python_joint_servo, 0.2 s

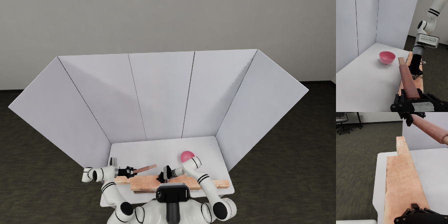R joints 99 110 128 -70 -76 48 -163, 281 94 157, 1 72 -70, 100 -2 0, 0. L joints -59 -69 -107 43 103 -104 144, 305 269 289, 15 -84 -52, -93 -30 21, 30. Camera -77 34 1421, 66 -4 -75, -5 -100 1
right.servo_j([1.725, 1.916, 2.238, -1.223, -1.333, 0.835, -2.845])
right.gripper.move(0.000)
left.servo_j([-1.032, -1.202, -1.867, 0.757, 1.791, -1.808, 2.510])
left.gripper.move(0.030)

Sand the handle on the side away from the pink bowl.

right.servo_j([1.729, 1.918, 2.234, -1.225, -1.333, 0.825, -2.843])
left.servo_j([-0.840, -1.225, -1.929, 0.792, 1.589, -1.774, 2.566])
left.gripper.move(0.000)
